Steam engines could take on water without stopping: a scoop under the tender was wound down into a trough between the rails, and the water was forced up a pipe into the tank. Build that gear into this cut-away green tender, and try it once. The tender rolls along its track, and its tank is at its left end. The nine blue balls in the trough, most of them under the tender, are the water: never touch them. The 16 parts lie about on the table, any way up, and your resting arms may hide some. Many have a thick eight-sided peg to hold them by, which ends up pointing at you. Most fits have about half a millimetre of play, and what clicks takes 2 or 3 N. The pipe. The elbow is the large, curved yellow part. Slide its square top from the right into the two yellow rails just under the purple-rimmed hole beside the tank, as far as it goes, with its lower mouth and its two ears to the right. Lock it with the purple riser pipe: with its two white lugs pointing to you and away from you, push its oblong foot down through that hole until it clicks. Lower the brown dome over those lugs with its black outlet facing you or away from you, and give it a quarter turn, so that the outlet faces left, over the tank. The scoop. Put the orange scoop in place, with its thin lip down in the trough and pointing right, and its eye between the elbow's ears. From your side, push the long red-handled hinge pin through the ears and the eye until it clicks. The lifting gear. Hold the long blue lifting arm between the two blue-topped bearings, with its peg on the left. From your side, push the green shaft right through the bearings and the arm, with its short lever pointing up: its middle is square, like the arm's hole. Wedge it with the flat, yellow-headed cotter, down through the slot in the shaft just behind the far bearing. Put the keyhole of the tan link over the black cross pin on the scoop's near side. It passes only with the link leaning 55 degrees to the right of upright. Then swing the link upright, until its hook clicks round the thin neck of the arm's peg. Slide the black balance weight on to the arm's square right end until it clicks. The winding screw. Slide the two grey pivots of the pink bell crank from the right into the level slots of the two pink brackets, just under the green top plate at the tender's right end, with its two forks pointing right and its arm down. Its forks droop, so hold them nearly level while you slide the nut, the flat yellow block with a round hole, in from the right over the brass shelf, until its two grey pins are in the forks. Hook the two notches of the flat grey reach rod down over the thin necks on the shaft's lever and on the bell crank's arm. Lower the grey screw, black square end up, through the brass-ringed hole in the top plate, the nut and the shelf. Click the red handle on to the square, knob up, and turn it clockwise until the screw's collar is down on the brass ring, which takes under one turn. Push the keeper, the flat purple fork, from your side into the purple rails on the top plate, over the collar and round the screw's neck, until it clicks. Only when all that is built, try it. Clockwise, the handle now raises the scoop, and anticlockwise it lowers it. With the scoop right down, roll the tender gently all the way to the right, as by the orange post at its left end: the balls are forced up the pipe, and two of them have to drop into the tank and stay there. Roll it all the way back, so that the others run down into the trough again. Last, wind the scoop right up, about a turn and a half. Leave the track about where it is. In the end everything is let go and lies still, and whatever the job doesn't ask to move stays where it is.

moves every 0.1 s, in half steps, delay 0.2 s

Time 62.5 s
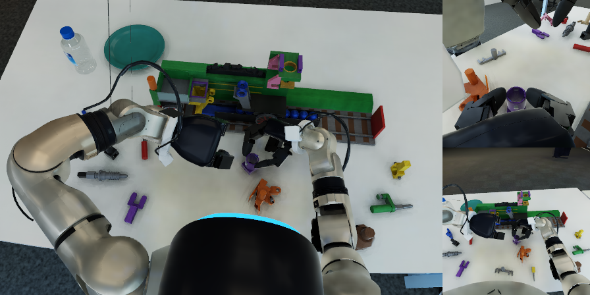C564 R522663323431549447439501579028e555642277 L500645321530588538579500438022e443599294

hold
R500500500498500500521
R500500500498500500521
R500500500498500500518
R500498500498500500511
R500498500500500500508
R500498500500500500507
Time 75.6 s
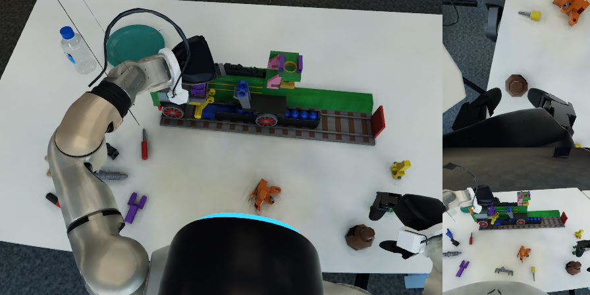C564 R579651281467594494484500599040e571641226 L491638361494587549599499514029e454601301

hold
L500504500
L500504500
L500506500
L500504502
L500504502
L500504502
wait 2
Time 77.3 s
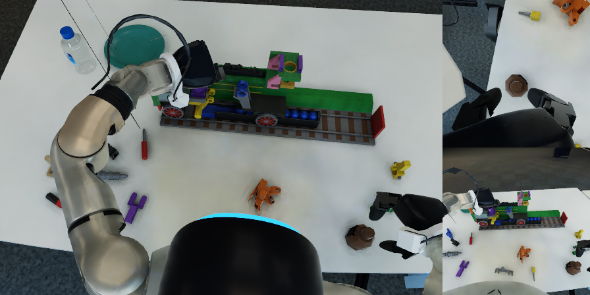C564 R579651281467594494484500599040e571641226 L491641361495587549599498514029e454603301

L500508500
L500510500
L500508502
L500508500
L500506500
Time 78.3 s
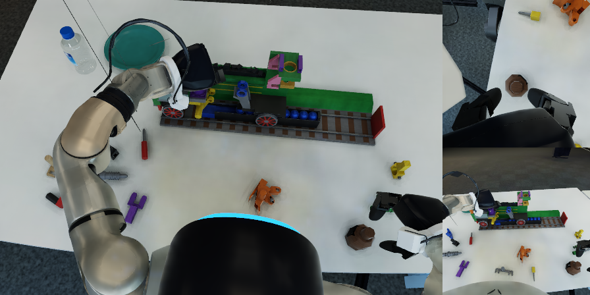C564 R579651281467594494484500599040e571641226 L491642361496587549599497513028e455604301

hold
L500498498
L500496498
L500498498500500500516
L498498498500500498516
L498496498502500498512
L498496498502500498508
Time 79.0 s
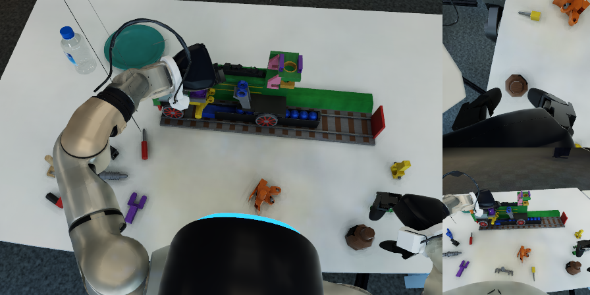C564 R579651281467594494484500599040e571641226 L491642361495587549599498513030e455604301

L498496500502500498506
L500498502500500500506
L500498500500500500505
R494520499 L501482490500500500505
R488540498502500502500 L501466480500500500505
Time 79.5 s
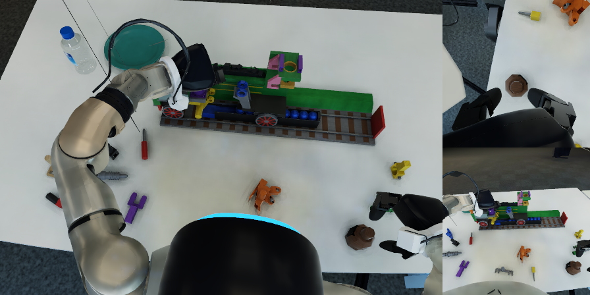C564 R579651281467594494484500599040e570641226 L491642361495587549599498513033e453603300

R483548496 L508462460504514499505
R486544498 L513468448510526497505
R490526499498498498460 L517482439514538498505
R494512499498498500460 L519492439516542498505
R496504501500498500472 L519500439516544500505
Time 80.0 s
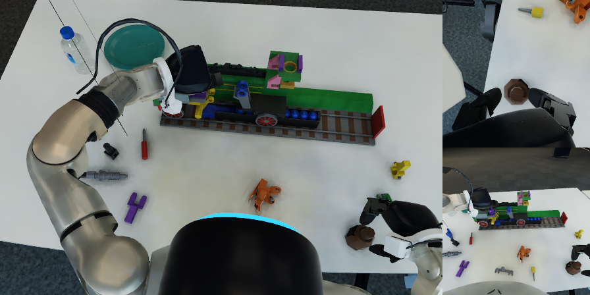C564 R577659281466594495485500599030e567644224 L490636352502585553600496503034e447600297

R498502500500498500484 L517502439516544498500
R498502500500500500484 L515502439516544498500
R498502500500500502484 L513502439516544500500
L510500460512530500500
L511502464510526499500
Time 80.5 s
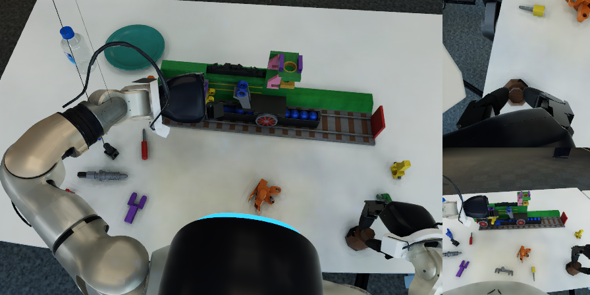C564 R576659281467594495484500599019e566644224 L493636339521578559595497470034e440599292

L509504464508524499500
L507504463508526499500
L506502475506518499500
L505502479506514499500
L503504479504512499500
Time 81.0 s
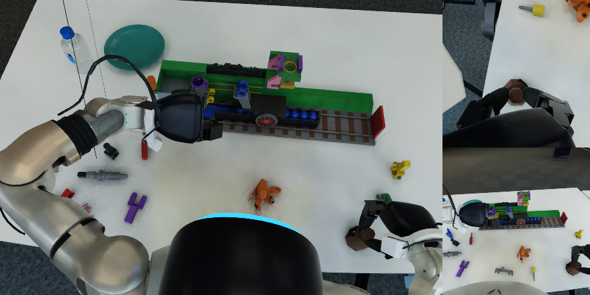C564 R576659281467594495484500599019e566644224 L494636332532574559589498454034e438599289

L503504479504514499500
L503504479504514499500
L503504481504512499500
L503504479504512499500
L502504484502510500500
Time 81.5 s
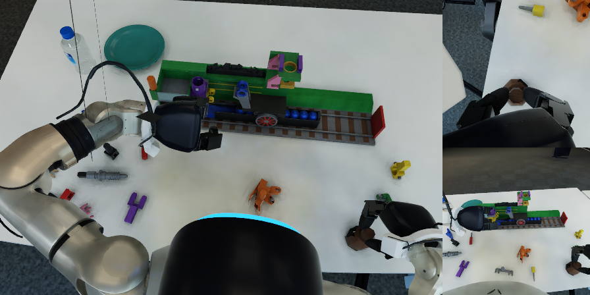C564 R576659281467594495484500599019e566644224 L495636329538572559584500446034e437599288

L501504490
L501504496
L501504496
L501504496
L499504496
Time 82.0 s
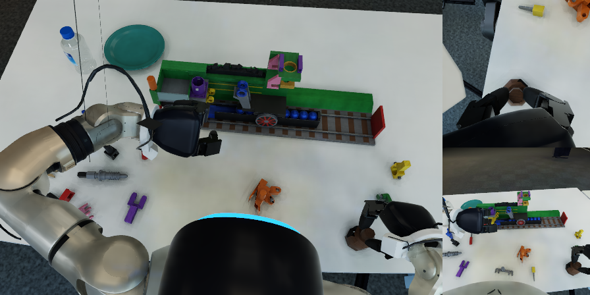C564 R576660281467594495484500599019e566644224 L495636327540571558582501442034e437599288

L500504498
hold
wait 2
R498488500
R496474501
R479468519500490500490
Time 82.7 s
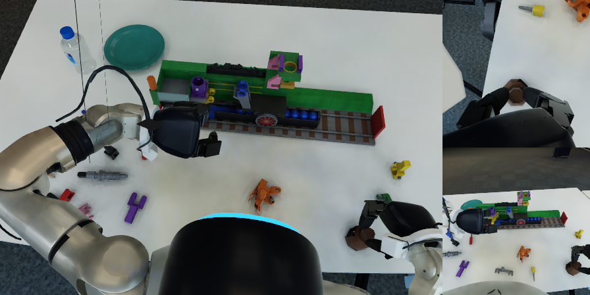C564 R576659281467594495484500599019e567644225 L495637327541571557581500442034e437599288

R465468537502484500490
R449480552502476500490
R443490555500474502490
R461496538498482500490
R461498538498482498490
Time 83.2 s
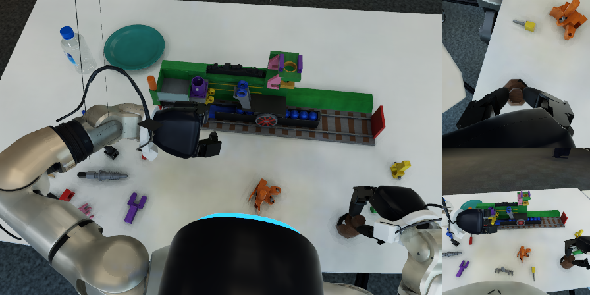C564 R568654289466594492472498596019e570644232 L495637327541571557581500442034e437599288

R454496547498478498490
R461496540500480498490
R461500540498480498490
R454498547498478498490
R460496544500482498490
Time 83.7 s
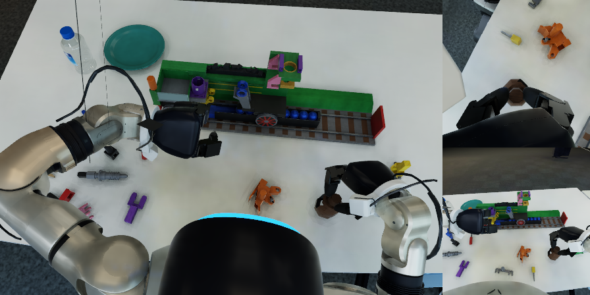C564 R559654297468594486457499590019e572645243 L495637327541571557581500442034e437599288

R458500543498480498490
R453498549500478498490
R460494544500480498490
R460498542500480498490
R455494551502478498490
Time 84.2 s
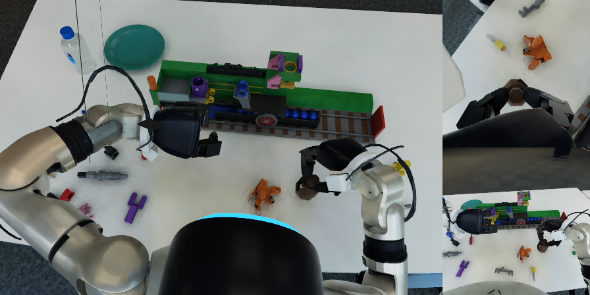C564 R549653308470594481443499582019e571644256 L495637327541571557581500442034e437599288

R446492560502474500490
R446494560502474498490
R448494558502474498490
R451492554502476498490
R458492547502480500490
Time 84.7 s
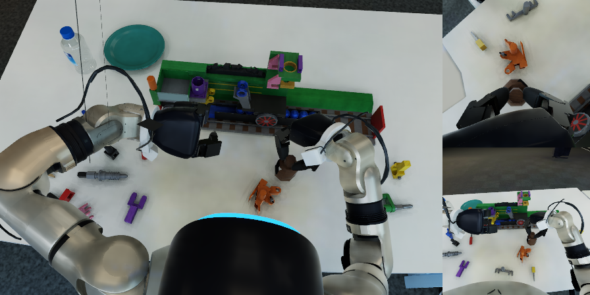C564 R538652320474594476429499570019e567641269 L495637327541571557581500442034e437599288

R476492530504488499490
R481496525504490499490
R480496527506488499490
R478494529506488499490
R483494523506490499490
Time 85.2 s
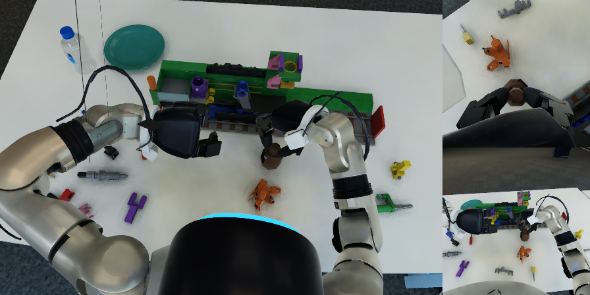C564 R532654326477593472422499563019e563638277 L495637327541571557581500442034e437599288

R488496516506494499490
R492496511506496499490
R494496511506498499490
R495498509506498499490
R495500509506498499490
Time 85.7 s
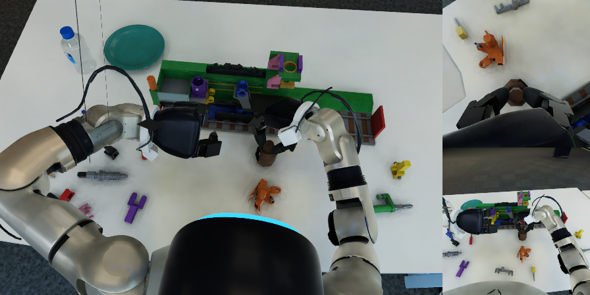C564 R530657328478593471420500560019e562636279 L495637327541571557581500442034e437599288

R495496509506498499490
R495492509506498501490
R495488507506498501490
R495486507506498501490
R495484507506498499490
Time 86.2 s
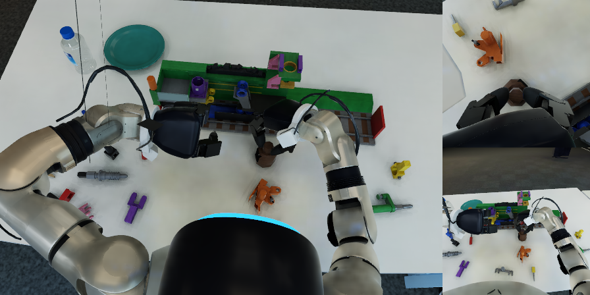C564 R530659328478593472420500560019e561636279 L495637327541571557581500442034e437599288

R495484507506498499490
R495484507
R497488507
R499494504
hold
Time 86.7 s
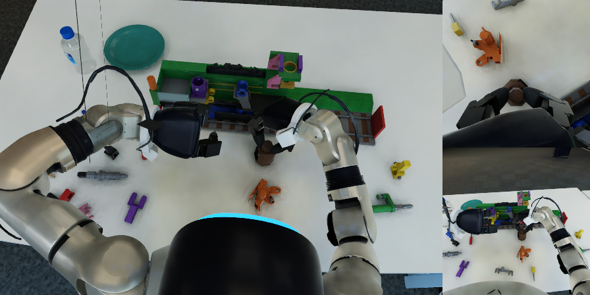C564 R530657329479594474420499560019e561636279 L495637327541571557581500442034e437599288

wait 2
R500502500
R502506500
R502508500
R500510500
R500512498
R500514498
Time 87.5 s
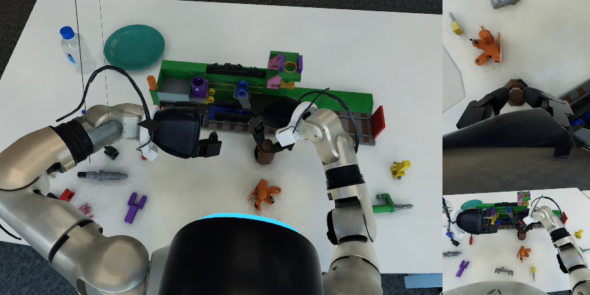C564 R530658329479594474420499560019e561636280 L495637327541571557581500442034e437599288

R499514496498500498490
R501516496
R499512496
R499510496
R499508496
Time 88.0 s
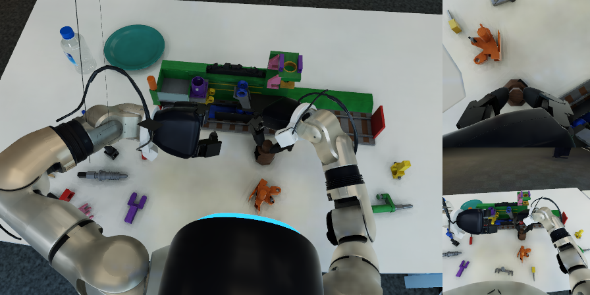C564 R530659329480594474420499560019e561636280 L495637327541571557581500442034e437599288

R499506496
R499506496
R499506496
R500506498
R500506498
R500500500
hold
R500498500
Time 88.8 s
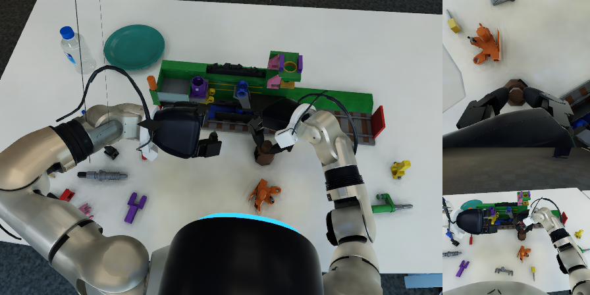C564 R530659329479594474420499560019e561636280 L495637327541571557581500442034e437599288

R500496500
hold
R500496500
R500494500
R500494500500500500520
R498494502502500502520
R498494502502500502517
R498496502502500502511
R498496502502500502508
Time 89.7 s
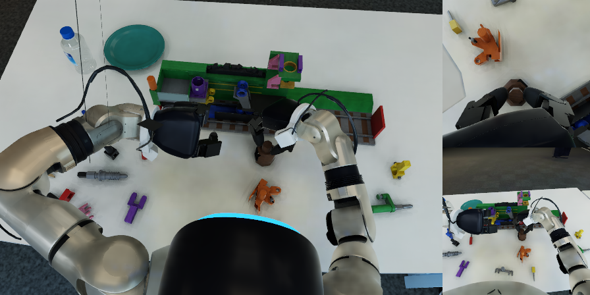C564 R530659329480594473420500560026e561636280 L495637327541571557581500442034e437599288

R500496502502500500507
R500496502502500500506
R500498502502500500506
R500478498500500500505
R499456496500500500505
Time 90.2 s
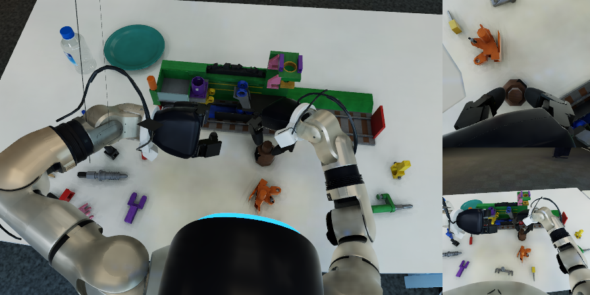C564 R530659329480594474420499560029e562636279 L495637327541571557581500442034e437599288

R514444474496508503505
R530444453493516505505
R539456438491522509505
R541468433490522512505
R543474433490522512505
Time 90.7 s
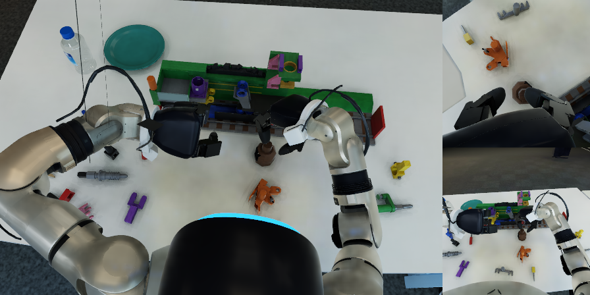C564 R534649323475593473425499566029e565637276 L495637327541571557581500442034e437599288

R542476439489522510505
R537480446491520507505
R530486455491516507505
R525492462493514505505
R518496473494510503505
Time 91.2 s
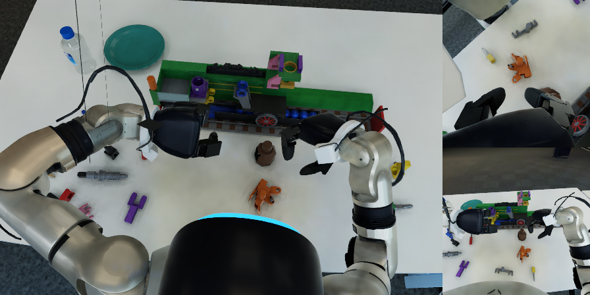C564 R542643311464589472436498577029e570641266 L495637327541571557581500442034e437599288

R517498477494508503505e519494475
R515500480494506503505e521492477
R514502482494506503505
R510502484494506503505
R512502484494508501505
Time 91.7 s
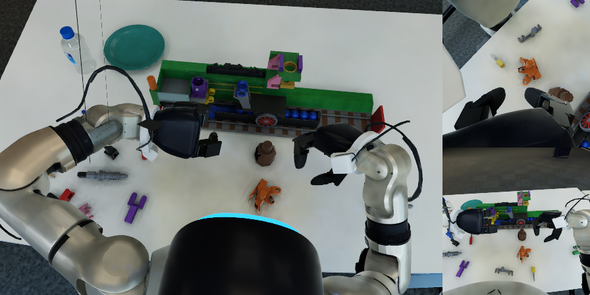C564 R546641306461588472440498580029e573640261 L495637327541571557581500442034e437599288

R514504482492508501505
R514504484492506501505
R510506488494504501505e514492482
R507508493496504501505e512492486
R503508495496502501505
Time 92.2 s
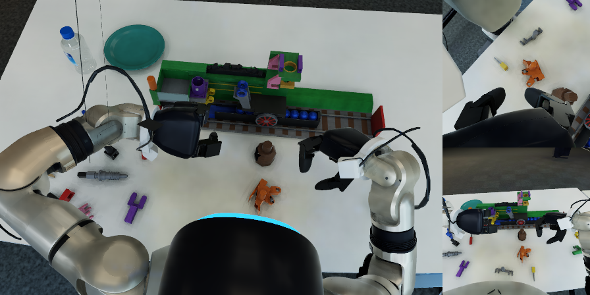C564 R548640303458587472443499582029e574640259 L495637327541571557581500442034e437599288

R501508496496502501505
R503510495494502499505
R504510497496502499505
R504508497496502499505
R504506499498502498505
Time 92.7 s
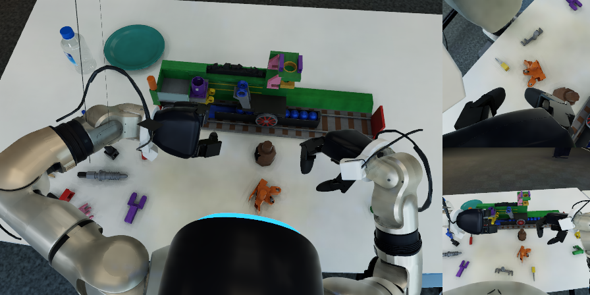C564 R548640303458586472443499582029e576639258 L495637327541571557581500442034e437599288

R502502500498502498505
R502502500500500500505
R502502500500500500505
R502500500500500500505
R500498502500500500505
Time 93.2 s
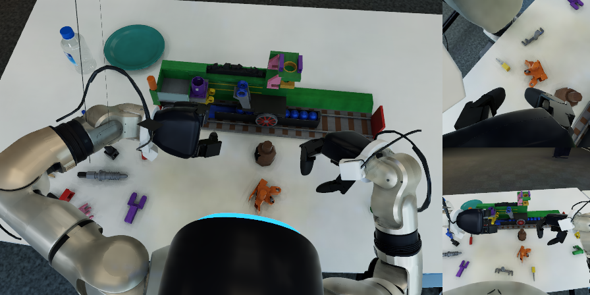C564 R548641303458586471443500582029e576640257 L495637327541571557581500442034e437599288

R500498502500500500505
R500498500500500500505 L507496505e505500505
R500498500500500500505 L527488516500496500500e517502518
R500498500500500500505 L551474533498492502500e533502536
R500498500502500500505 L577456541496490503500e552500549
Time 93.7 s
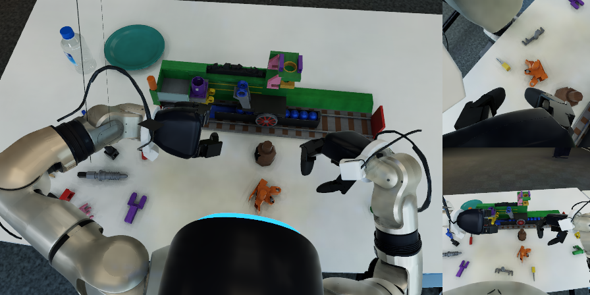C564 R548641303458586471443500583029e576640257 L497637327540571557581501441034e440599290

R500500500502500500505 L594446537492492503500e569496555
R500500500500500500505 L604440521488494504500e578490551
R500500500500500500505 L602440503486498504500e581486543
R500500500500500500505 L591446489487500506500e577486531
R500500500500500500505 L572456481489502506500e564486521
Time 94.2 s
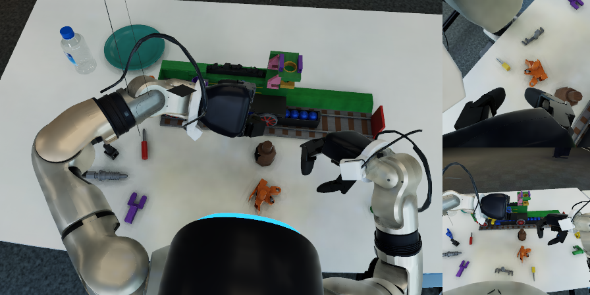C564 R548641303458586471444500583029e576639257 L519627332536576554582502443034e452599300

R500500500500500500505 L546468485492502503500e542488510
R500500500500500500505 L520480495e519492503
R500500500500500500505 L506488499
R500500500500500500505 L502490500
R500500500500500500505 L502490500
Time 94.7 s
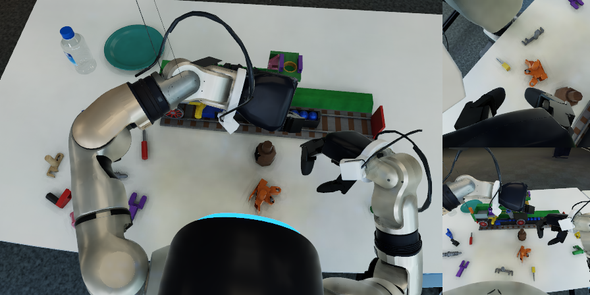C564 R548641303458586471444500583029e576639257 L529622329535580550581501441034e462597303

R500500500500500500505 L502492500
R500500500500500500505 L502492500
R500500500500500500505 L502492500
R500500500500500500505 L502496500
R500500500500500500505
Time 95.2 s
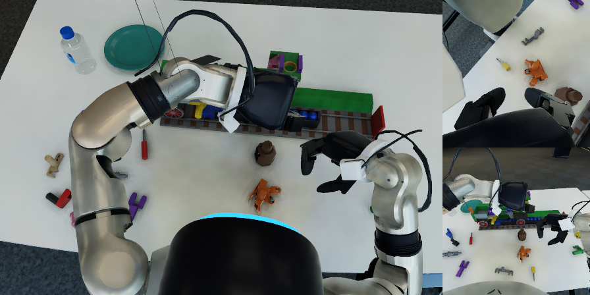C564 R548641303458586471444500583029e576639257 L529621329535579550581501441035e462597303

R498500500500500500505
R500500500500500500505
R500500500500500500505 L500520500
R500500500500500500505 L500540500
R500500500500500500505 L500564502
R500500500500500500505 L500576500
R498500500500500500505 L500558500
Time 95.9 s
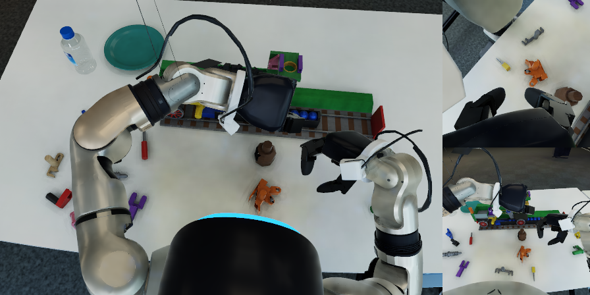C564 R548641303458586471444500583029e576639257 L530627330535580549582499442035e462600303

R500500500500500500505 L500548500
R500500500500500500505 L500544500
R500500500500500500505 L500546498
R500500500500500500505 L500540498
R500500500500500500505 L500528500
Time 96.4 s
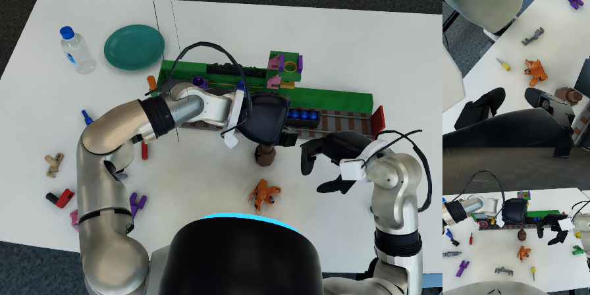C564 R548641303458586471444500583029e576639257 L530638329535580549581500442035e462606304

R500500500500500500505 L498522500
R500500500500500500505 L498522500
R500500500500500500505 L498524500
R500500500500500500505 L498522500
R500500500500500500505 L498522498
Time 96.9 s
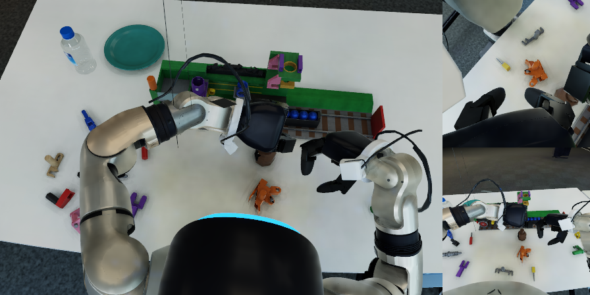C564 R548641303458586471444500583029e576639257 L530643329536579549581500442035e462609303

R500500500500500500505 L500522498
R500500500500500500505 L500516498
R500500500500500500505 L500510498
R500500500500500500505 L498506498
R500500500500500500505 L498506498
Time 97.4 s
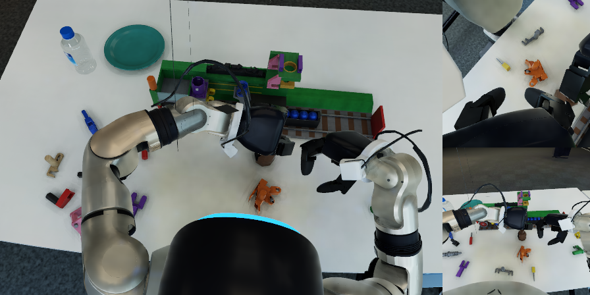C564 R548641303458586471444500583029e576639257 L530645329535579549581500442035e463610303

R500500500500500500505 L498506498
R500500500500500500505 L498506498
R500500500500500500505 L498504498
R500500500500500500505
R500500500500500500505
R500500500500500500505
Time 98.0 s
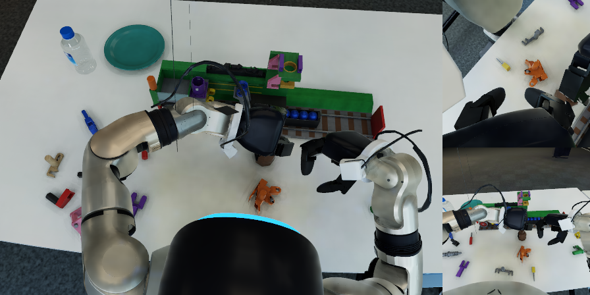C564 R548641303458586471444500583029e576639257 L530646329535579550581500442035e463611303

R500500500500500500505
R500500500500500500505 L497516494
R500500500500500500505 L494532489
R500500500500500500505 L492542485
R500500500500500500505 L492540487
R500500500500500500505 L495528491
R500500500500500500505 L502522500
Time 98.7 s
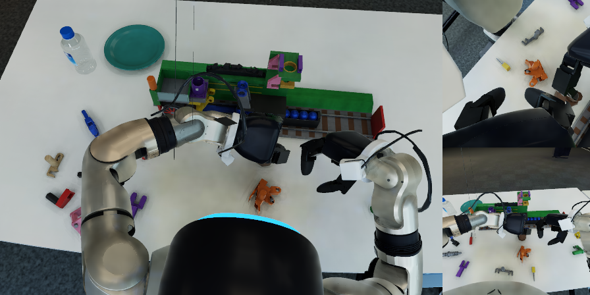C564 R548641303458586471444500583029e576639257 L528653327535580549581500442035e462614302

R500500500500500500505 L507520503
R500500500500500500505 L505524507
R500500500500500500505 L503522508
R500500500500500500505 L503514506
R500500500500500500505 L503512506
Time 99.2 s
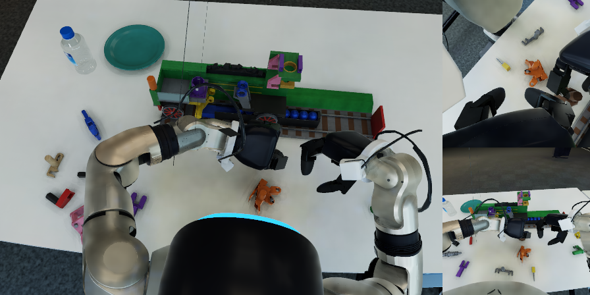C564 R548641303458586471444500583029e576639257 L529657327536579549581500441035e463617302

R500500500500500500505 L505512507
R500500500500500500505 L505514509
R500500500500500500505 L505514509
R500500500500500500505 L503510506498500502463
R500500500500500500505 L500504502498500502463
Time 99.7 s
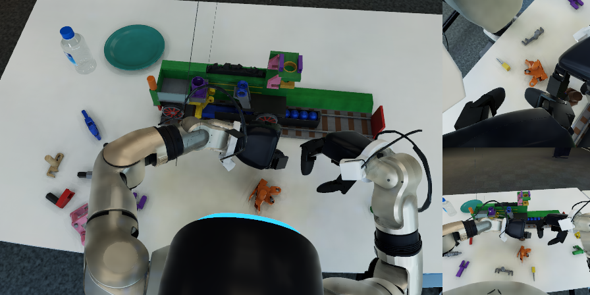C564 R548641303458586471444500583030e576639257 L530660329536579550581500441035e465618302

R500500500500500500505 L500502500498500502477
R500500500500500500505 L500502498500500502484
R500500500500500500505 L500502498500500502484
R500500500500500500505 L500502498500500502484
R500500500500500500505
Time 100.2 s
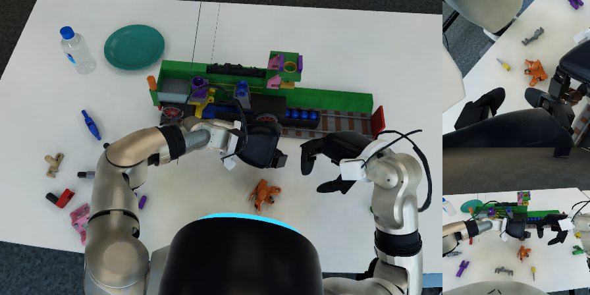C564 R548641303458586471444500583030e576639257 L530660329536579550581500442019e466619302

R500500500500500500505
R500500500500500500505
R500500500500500500505
R500500500500500500505 L500488500
R500500500500500500505 L500474500
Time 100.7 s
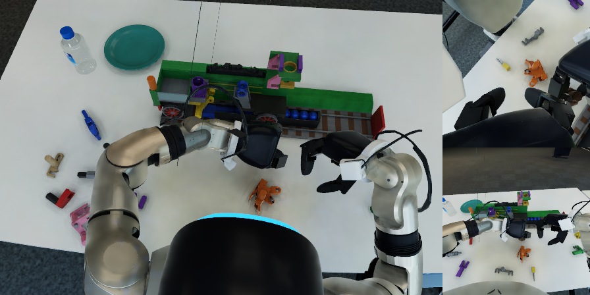C564 R548641303458586471444500583030e576639257 L530660329535579550581501442019e465618302

R500500500500500500505 L490452497498496500490
R500500500500500500505 L483430496500492498490
R500500500500500500505 L468412501500486500490
R500500500500500500505 L456404502500484502490
R500500500500500500505 L445400512498478502490
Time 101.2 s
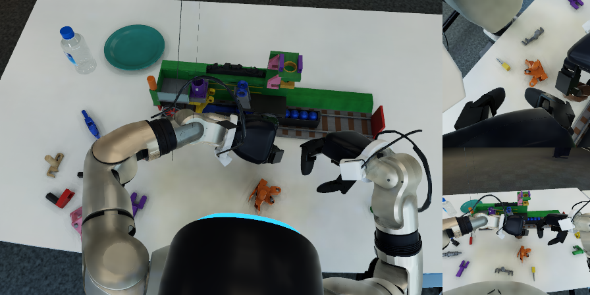C564 R548641303458586471444500583030e576639257 L524652330528581552584506446019e460612302

R500500500500500500505 L442400519498476500490
R500500500500500500505 L438406533497474496490
R500500500500500500505 L434414544499472496490
R500500500500500500505 L441432551499474494490
R500500500500500500505 L446446556501476492490
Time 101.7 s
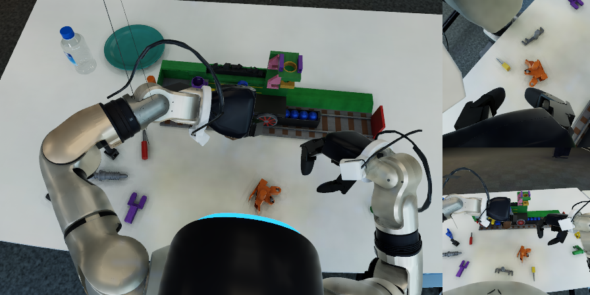C564 R548641303458586471444500583030e576639257 L509632336514581557592510463019e450602299

R500500500500500500505 L459460548501480490490
R500500500500500500505 L461464552500482488490
R500500500500500500505 L462468556502482488490
R500500500500500500505 L462474560503482490490
R500500500500500500505 L465484554503484492490
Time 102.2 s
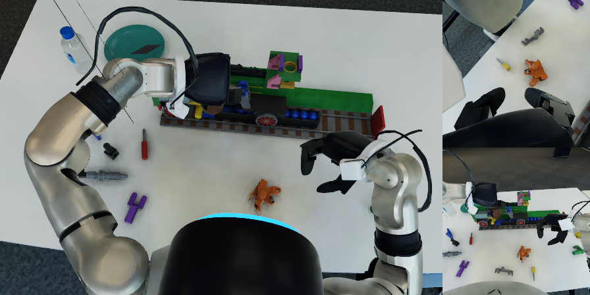C564 R548641303458586471444500583030e576639257 L499625347508581558597506477019e449597298

R500500500500500500505 L472488543503488492490
R500500500500500500505 L477492536503488493490
R500500500500500500505 L482492531503492493490
R500500500500500500505 L486494528503494495490
R500500500500500500505 L488494526503494495490
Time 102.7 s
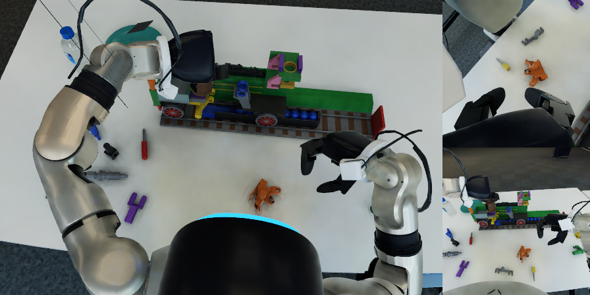C564 R548641303458586471444500583030e576639257 L494624355506581558599503485019e452597299

R500500500500500500505 L491494520503494495490
R500500500500500500505 L490496518503494495490
R500500500500500500505 L492500515503496495490
R500500500500500500505 L492504517504496497490
R500500500500500500505 L494502515504496497490
